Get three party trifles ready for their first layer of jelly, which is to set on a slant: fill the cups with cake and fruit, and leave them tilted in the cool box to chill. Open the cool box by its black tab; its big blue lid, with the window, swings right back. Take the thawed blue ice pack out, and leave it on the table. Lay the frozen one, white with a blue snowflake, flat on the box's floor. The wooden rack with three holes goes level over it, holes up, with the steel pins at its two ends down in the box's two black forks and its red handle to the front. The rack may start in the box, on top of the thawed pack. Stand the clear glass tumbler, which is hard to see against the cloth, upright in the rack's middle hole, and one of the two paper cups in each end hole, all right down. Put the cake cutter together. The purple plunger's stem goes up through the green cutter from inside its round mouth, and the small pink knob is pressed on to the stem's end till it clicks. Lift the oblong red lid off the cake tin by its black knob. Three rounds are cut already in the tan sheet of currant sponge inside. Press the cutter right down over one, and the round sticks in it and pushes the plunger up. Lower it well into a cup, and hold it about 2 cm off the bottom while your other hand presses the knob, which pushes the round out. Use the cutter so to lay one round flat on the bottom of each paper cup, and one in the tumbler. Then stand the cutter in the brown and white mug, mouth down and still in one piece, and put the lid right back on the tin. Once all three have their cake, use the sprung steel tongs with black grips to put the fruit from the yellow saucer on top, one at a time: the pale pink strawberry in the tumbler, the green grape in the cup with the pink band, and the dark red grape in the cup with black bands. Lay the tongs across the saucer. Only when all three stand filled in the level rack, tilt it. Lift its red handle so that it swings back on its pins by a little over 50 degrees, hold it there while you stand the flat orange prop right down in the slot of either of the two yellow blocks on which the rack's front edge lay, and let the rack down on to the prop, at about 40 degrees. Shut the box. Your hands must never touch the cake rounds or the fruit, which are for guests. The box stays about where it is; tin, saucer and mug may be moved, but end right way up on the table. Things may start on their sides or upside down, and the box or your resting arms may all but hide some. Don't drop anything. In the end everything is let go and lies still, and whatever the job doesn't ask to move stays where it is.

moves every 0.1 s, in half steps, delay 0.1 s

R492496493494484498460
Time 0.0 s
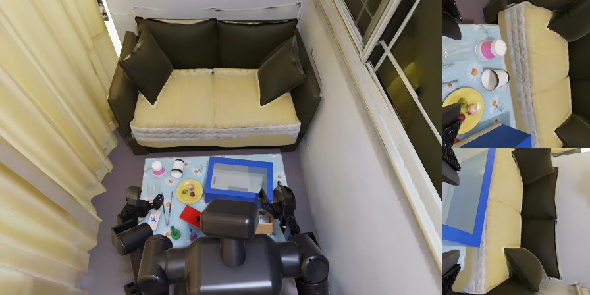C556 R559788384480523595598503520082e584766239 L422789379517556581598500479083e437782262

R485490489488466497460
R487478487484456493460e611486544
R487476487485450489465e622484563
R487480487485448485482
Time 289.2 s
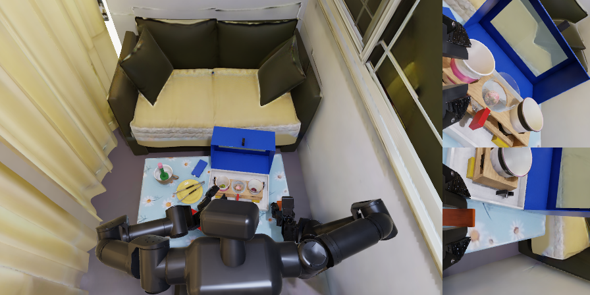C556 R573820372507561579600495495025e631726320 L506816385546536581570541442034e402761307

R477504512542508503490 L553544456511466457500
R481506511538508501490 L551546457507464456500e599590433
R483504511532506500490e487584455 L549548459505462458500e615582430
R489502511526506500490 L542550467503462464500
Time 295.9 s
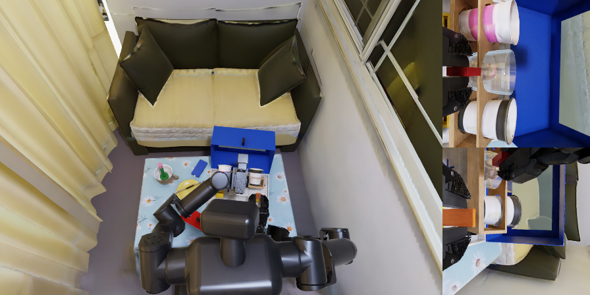C556 R549823385511527596599500488025e614765306 L527815404507587549599499488012e450767334

R503508516 L496506498
R501506516 L496506498e479480521
R503504516e493510491 L496506498e474474524
R503506514e493510489 L496506498
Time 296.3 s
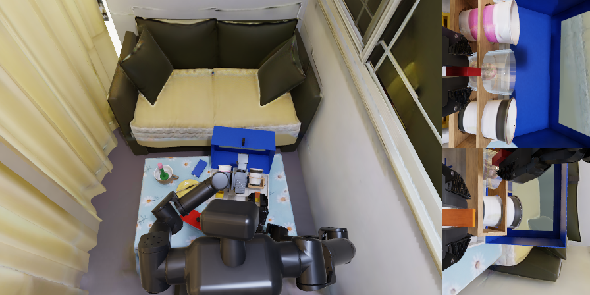C556 R549823388511527596599500488025e613766306 L527815404507587549599499489012e449765336

R503508512 L496506498
R501508508 L496506498
R504506504 L496506498e489486513
R504504504 L496506498e489486513
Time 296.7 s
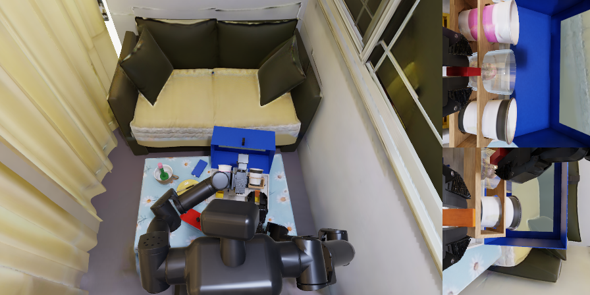C556 R549824389512527596599500488025e613767305 L527815404507587549599499488012e447763338

R504502504 L496506498
R504502502 L498506498
R504502502 L498506498
R504502502 L496506498
R504502502 L496506498
R504502502 L498506498
R502502502 L498506498
R502502502 L496506498
L496506498
L498506498
L498506498
L496506498
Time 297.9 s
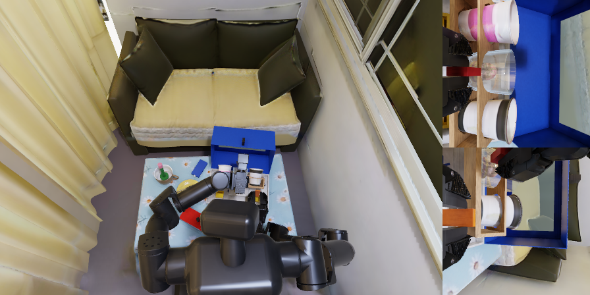C556 R549824390512527596599499488025e612767306 L527815404507587549599499488012e446762339

L496506498
R502506502502500498490 L498506498
R502512502 L498506498
R502516500 L496506498
R502516498502500500490 L496506498
R502514496 L498506498
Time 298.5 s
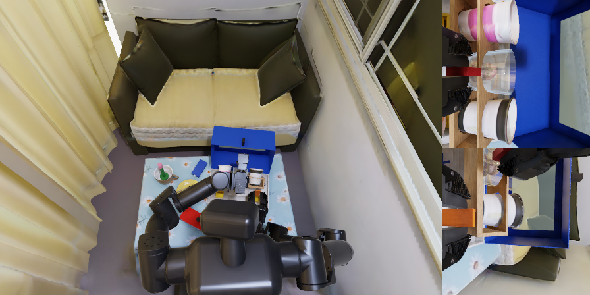C556 R550826391513525596599499487025e611768306 L527815404507587549599499488012e446762339

R500510496 L498506498
R498504498 L496506498
R496502498 L496506498
R498502498 L498506498
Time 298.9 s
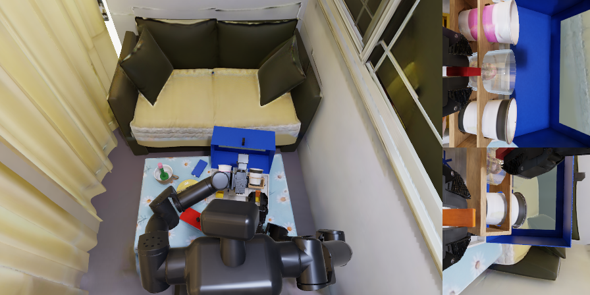C556 R550828390513525596599499487025e610769305 L527815404507587549599499488012e446762339

L498506498
L496506498
L496506498
L498506498
L498506498
L496506498
L496506498
R500502500 L498506498
R498506502 L498506498
R498510502 L496506498
R498510502 L496506498
R500512502 L498506498
R500514502 L498506498
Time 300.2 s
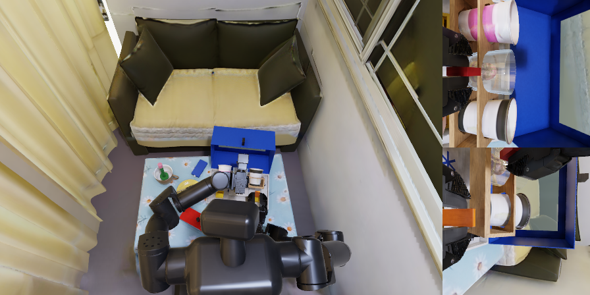C556 R550830390512525596599499487025e609770305 L527815404507587549599499488012e446762339

R500514500 L496506498
R502514500 L496506498
R500514500 L498506498
R500516500 L498506498
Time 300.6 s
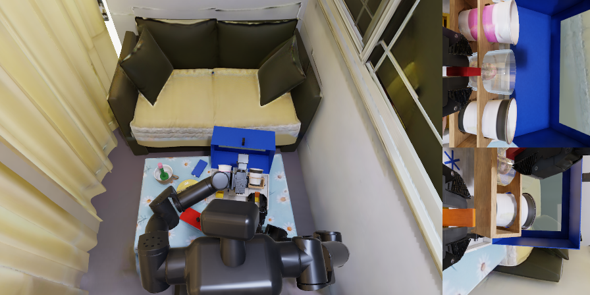C556 R550833390512525596599499487025e608771305 L527815404507587549599499488012e446762339

R500516500 L496506498
R500500500 L496506498
R500500500500500500490 L498506498
R500498500 L498506498
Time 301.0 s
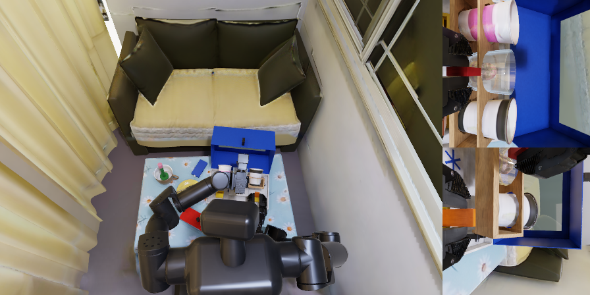C556 R550833391512524596599499487025e607772304 L527815404507587549599499488012e446762339

L496506498
L496506498
L498506498
R500500500500500500514 L498506498
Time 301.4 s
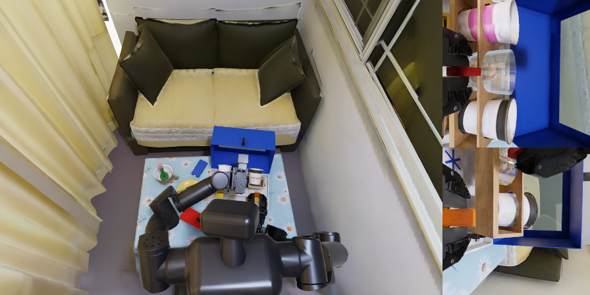C556 R550833391512524596599499487025e607772304 L527815404507587549599499488012e446762339

R500500500500500500513 L496506498
R500500500500500500511 L496506498
R500500500500500500505 L498506498
L498506498
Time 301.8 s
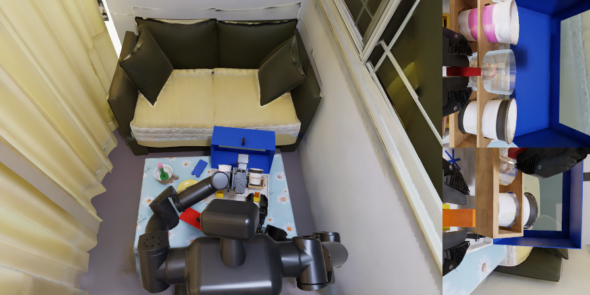C556 R550833391512524596599499487037e607771304 L527815404507587549599499488012e446762339

L496506498
L496506498
L498506498
R498490478 L498506498
R497480458 L496506498
R492476441 L496506498
R490476439 L498506498
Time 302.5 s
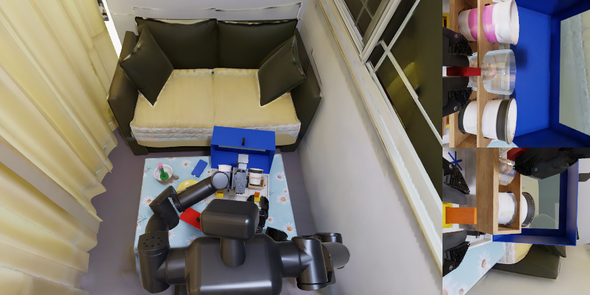C556 R550831386513523596599499487037e609771303 L527815404507587549599499488012e446762339

R491480451 L498506498
R493486463 L496506498
R495492480 L496506498
R495498490 L498506498
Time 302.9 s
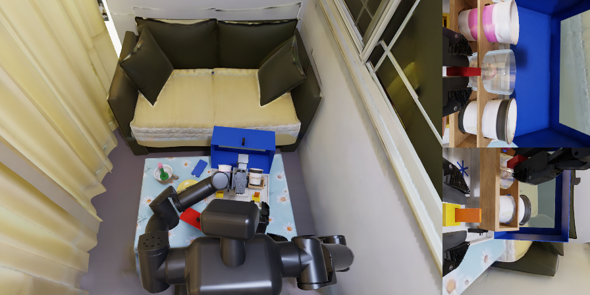C556 R549827377513524596599499487037e611769300 L527815404507587549599499488012e446762339

R498498498 L498506498
L496506498
L496506498
L498506498
L498506498
L496506498
L496506498
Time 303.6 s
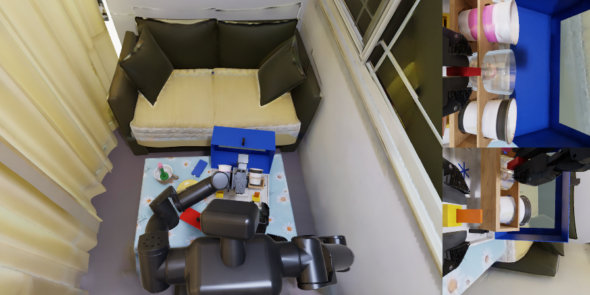C556 R549827377512524596599499487037e612769300 L527815404507587549599499488012e445762338

L498506498
L497508490508500501490
L495510484516500499490
L496514478518500499490
L498514478518500499490e471516478
L498514478516500499490e473512482
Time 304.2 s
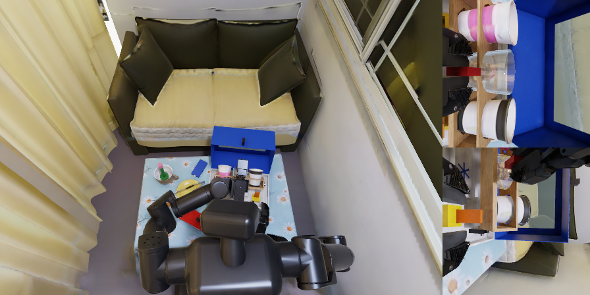C556 R549827377512524596599499487037e612769300 L527815402507581559599500488012e442765335

L497514480514500499490
L497514484512500499490
L497514484510502499490
L497514484510500499490
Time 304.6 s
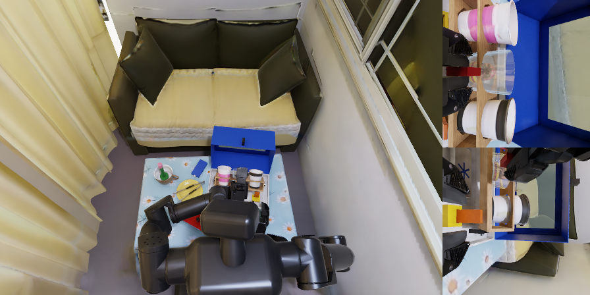C556 R549827377512524596599499487037e612769300 L526817399508573568599500488012e439768331

L497514484510500499490
L497512486506500500490
L499510490
L499508492
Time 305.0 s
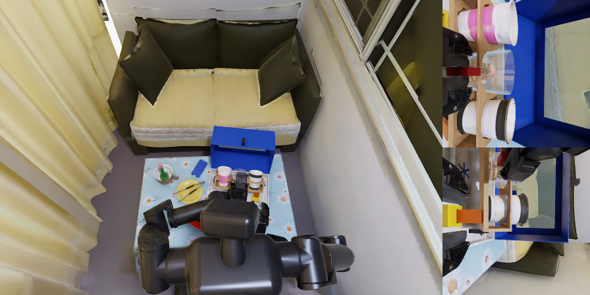C556 R549827377512524596599499487037e612769300 L526817398509569572599500488012e437769329

L498508494
L498508494
L498508494
L498508494
L498508494
L498508494
L498506496500500500522
L498502498500500500522
L500502498500500500520
L504500498500500500509
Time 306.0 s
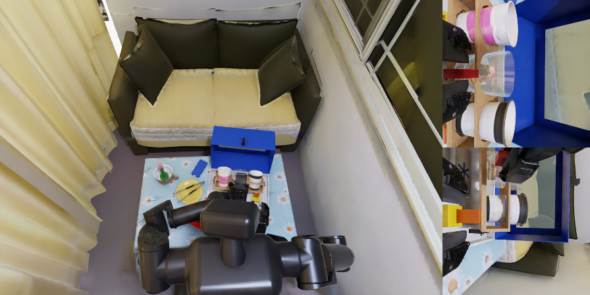C556 R549827377512524596599499487037e612769300 L525818398508569572599500489030e437769329

L501484482
L500466466
L503456454
L501456454
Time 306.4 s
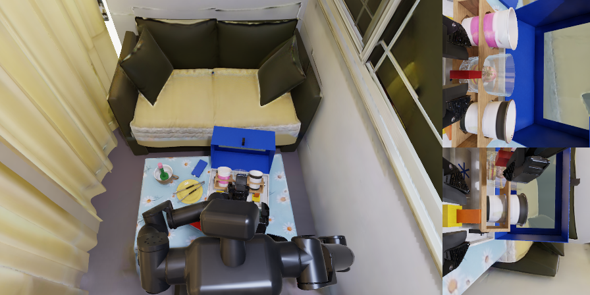C556 R549827377512524596599499487037e612769300 L525813393507569572599501490033e436770328

L501464462
L502474470
L503486484
L505494492e501508490
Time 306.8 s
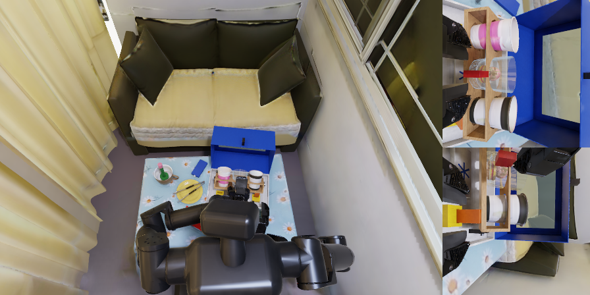C556 R549827377512524596599499487037e612769300 L524807388507569572599501489033e434770327

Le501508490
L504500496
L504498498
L504498498
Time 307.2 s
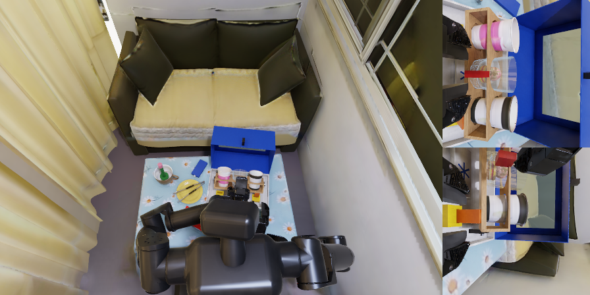C556 R549827377512524596599499487037e613768300 L524807387508569572599500489033e434770327

L504498496
L504498496
L504498496
L504500496
L504500496
L504500498
L504498498
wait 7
R517486493498496500500 L504482522500518498500
R531472488498492502500 L509462545502534498500
R553456482494490502500 L500430586508544501500
R566446477492488501500 L507414601508552499500
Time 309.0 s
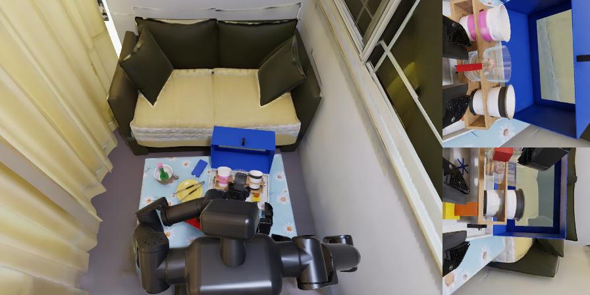C556 R554823375509526596600499491037e618763299 L527803391522569569596499471033e431765331

R574450475490490501500 L501410624508536499500
R572460473490494503500 L501412632508522501500e512428557
R562472476490498503500e542422497 L509428631508494499500e551462546
R556486478490502503500e528438500 L509440631508468497500
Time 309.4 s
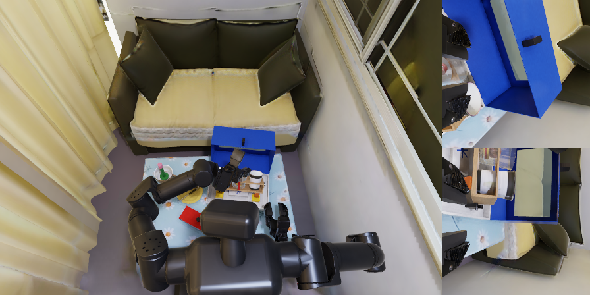C556 R571815369504534594600499496037e632744296 L529786417537566566588500452033e431750344

R537488487494502504500 L513462607504454498500
R527492490 L510472591504450498500
R510496497 L512484563502460498500
L507490547502470500500
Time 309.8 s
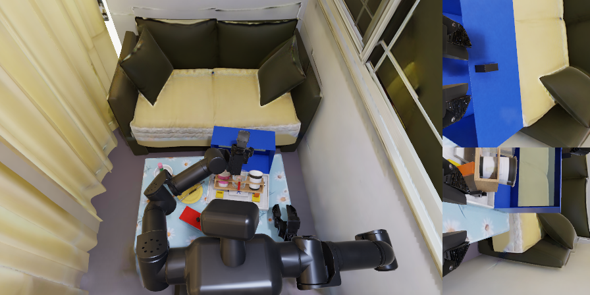C556 R577813368505536593600501495037e635737296 L531781435515564576598499481033e446748349

L500492526502484500500
L499494510502494500500
L496498506
L496498504
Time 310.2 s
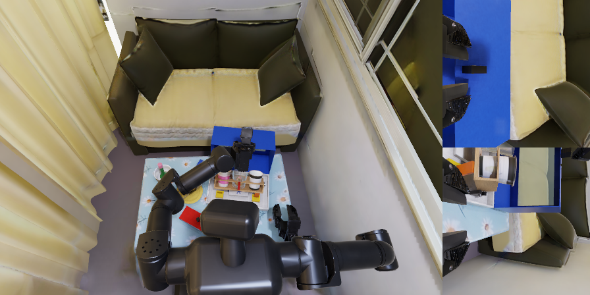C556 R577813368505536593600501495037e636737296 L532780438510563577599500488033e451747350

L496498504
L496498504
L498498504
L498498504
L498498504
L498498504
L498498504
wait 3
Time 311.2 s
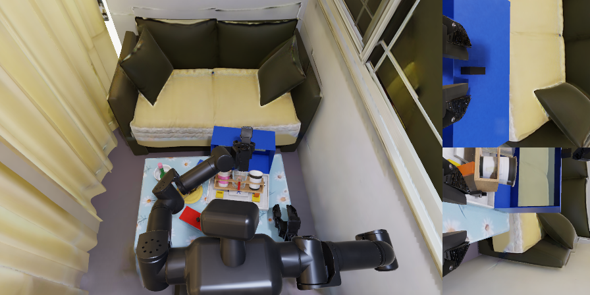C556 R577813368504536593600501495037e636737296 L532780439509563577599500488033e452747350

hold
L499512514
L500522526
L500530532
L504530534
L502524528e513478511
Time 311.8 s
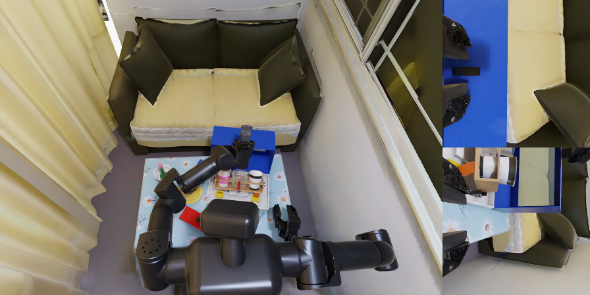C556 R577813368504536593600501495037e636737296 L532784444510563577599499488033e454746350

L501518520e507478511
L499508512500500502495
L498504502500500502495
L502500498500500500490
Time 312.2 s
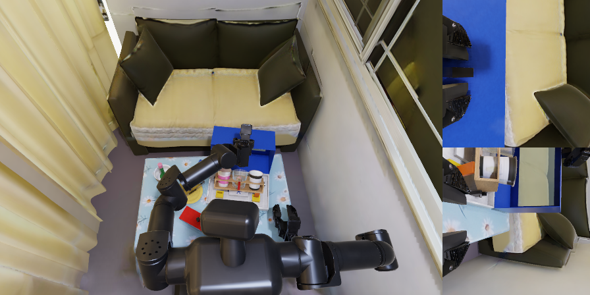C556 R577813368504536593600501495037e636737296 L532787448509563577599500489031e455743352

L502502498500500500490
L500502498500500500490
L500502498500500500490
L500502498498500500490
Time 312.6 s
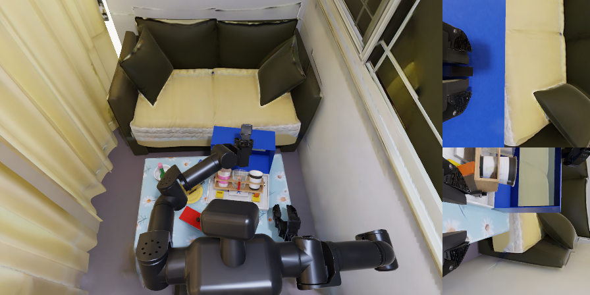C556 R577813368504536593600501495037e636737296 L532787448509563577599500488019e455743352

L500504498498500500491
L500502498500500500492
L500500500500500500494
L500500500500500500495
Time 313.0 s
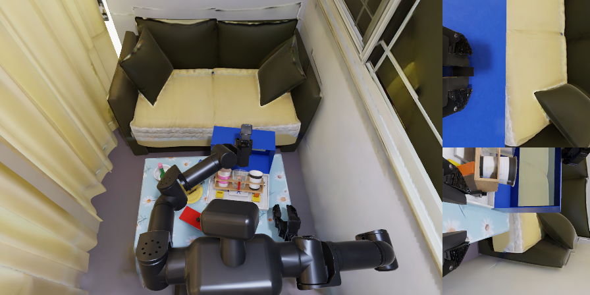C556 R577813368504536593600501495037e636737296 L532787447509563577599500489013e455743352

L500500498500500500495
L500500498500500500505
hold
hold
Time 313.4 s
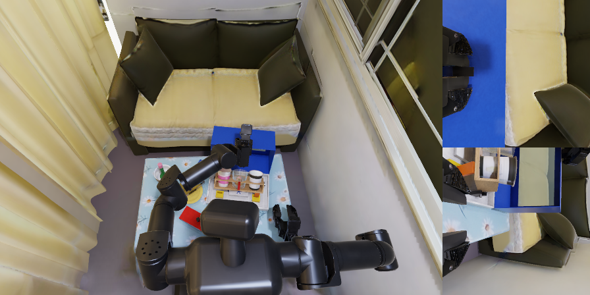C556 R577813368504536593600501495037e636737296 L532787447509563577599500489013e455743351

hold
L498496472502500500500
L494492445504500500500
L493494429504502498500
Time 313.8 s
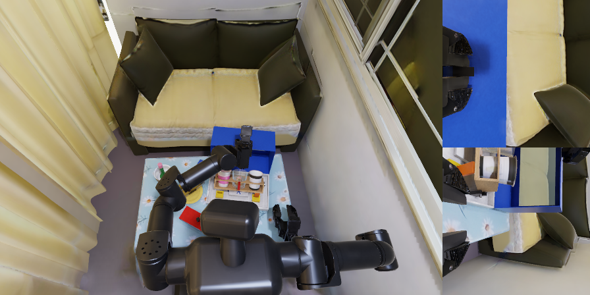C556 R577813368504536593600501495037e636737296 L531786443509562578599500489013e452746350

L493500425504502498500
L493504427
L493512427504500500500
L493518425504500498500
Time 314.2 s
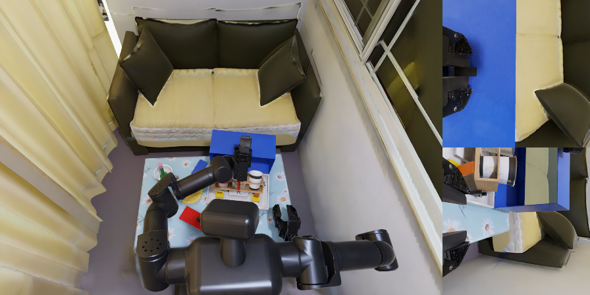C556 R577813368504536593600501495037e636737296 L530784429509558581599500489013e444752346

L493522423504502500500
L493530423502502500500
L493536423502502500500
L493538427502502500500
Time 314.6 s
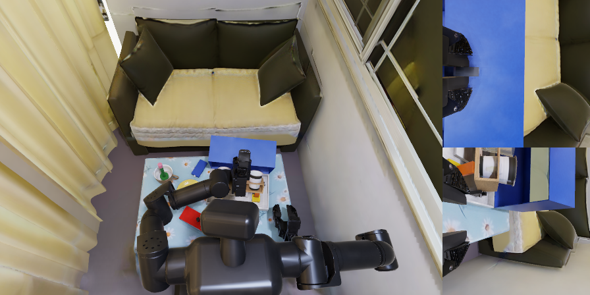C556 R577813368504536593600501495037e636737296 L528786417510555583599499489013e440758341

L493546427502502500500
L493552427
L493554429500500502500
L493560431502502502500
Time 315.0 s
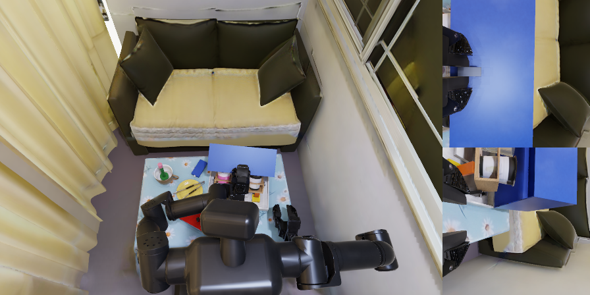C556 R577813368504536593600501495037e636737296 L527793403510551585599499489013e435766332

L493566433502502502500e486548437
L493568435500502502500e491548431
L492574437498500500500
L494576443500500500500
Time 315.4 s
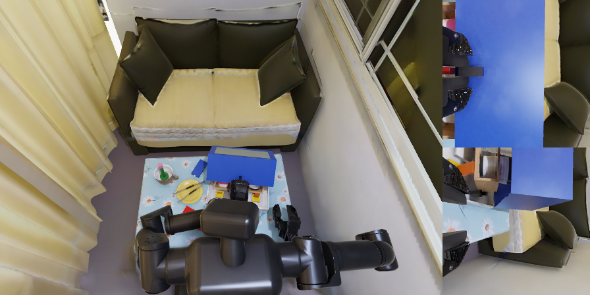C556 R577813368504536593600501495037e636737296 L526802392510548587599499489013e433773322

L494576445500502502500
L495580452500502502500e497532434
L495582458502502502500e501534428
L495584460
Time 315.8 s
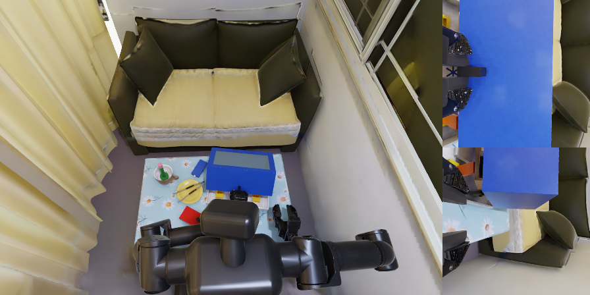C556 R577813368504536593600501495037e636737296 L525813385511545589599499488013e432777314

L494582468502500502500
L496574476
L495566480502500502500e511516455
L497550488e511514459
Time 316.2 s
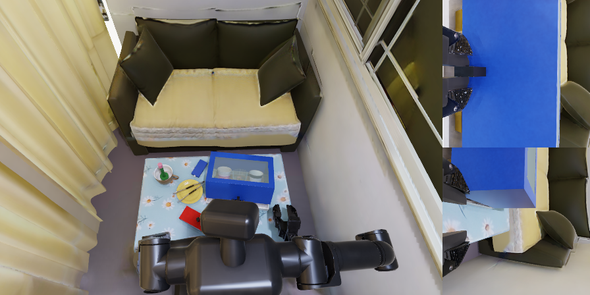C556 R577813368504536593600501495037e636737296 L524828379511543590599500488013e434782304

L497532492
L496526494500500500500
L498526496
L498528494
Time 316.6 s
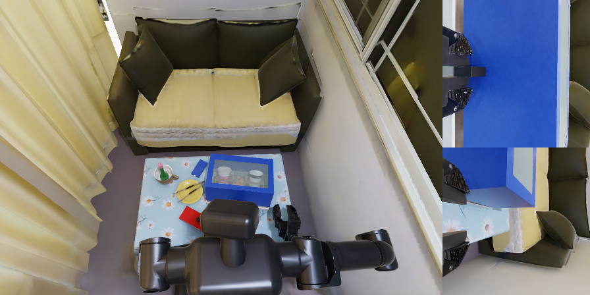C556 R577813368504536593600501495037e636737296 L524833378511542590599500488013e435783300

L498524496502500500500
L498520496
L498518496
L498516498
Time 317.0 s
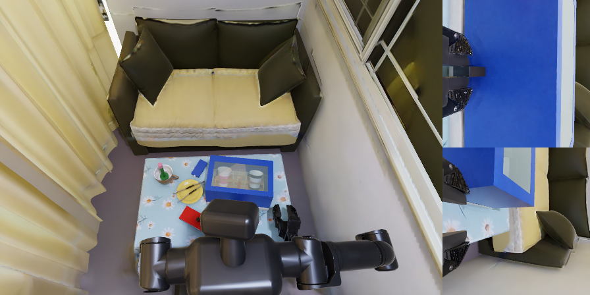C556 R577813368504536593600501495037e636737296 L524836377511541591599499488013e436784299

L498518498
L498516496
L498512498
L498508498
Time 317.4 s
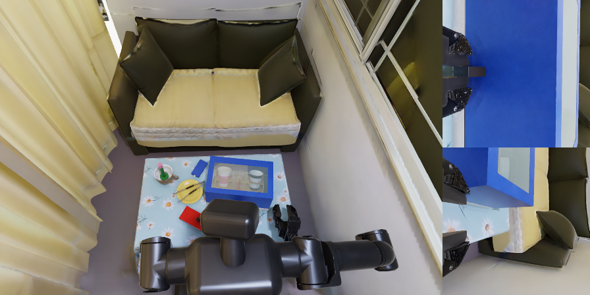C556 R577813368504536593600501495037e636737296 L524838377511541591599499488013e437784298

L498506498
L498504498
L498504498
L498504498
L498504498
L498504498
L498504498
L498504498
L498504498
L498504498500500500523
L498504498500500500523
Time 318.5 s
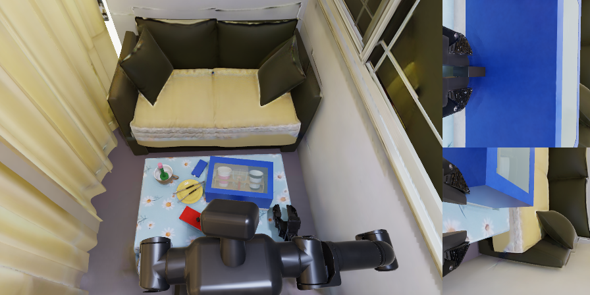C556 R577813368504536593600501495037e636737296 L524838377511541591599499488015e437784298

L500502500500500500519
L504498502500500500508
L504498502
L504496502
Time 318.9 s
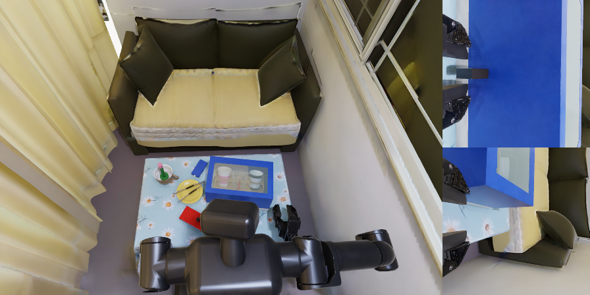C556 R577813368504536593600501495037e636737296 L524839377511541590599500488035e436784297

L502498502
hold
L499486480
L497476458
L500476450
L501480458
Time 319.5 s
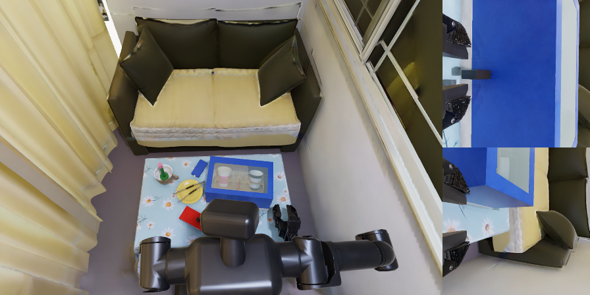C556 R577813368504536593600501495037e636737296 L523837372510541591599500489035e435784296

L502488478
L505496492e499502486
Le503502490
L502496502
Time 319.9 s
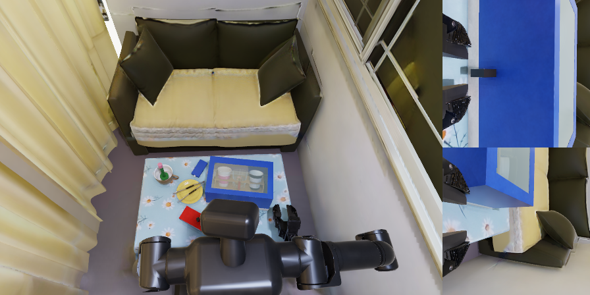C556 R577813368504536593600501495037e636737296 L522835367511542590599500488035e433784293

L504494504
L504494504
L502496504
L502496504
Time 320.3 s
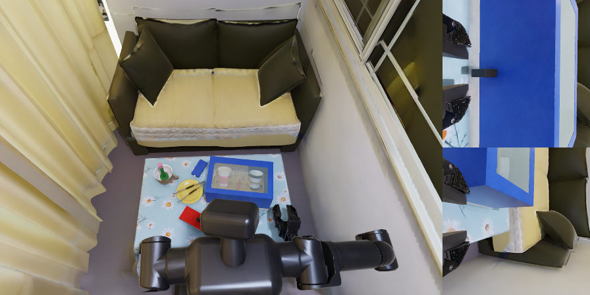C556 R577813368504536593600501495037e636737296 L522835367511542590599500488035e433784293

L502494504
L502494504
L502496504
L502496504
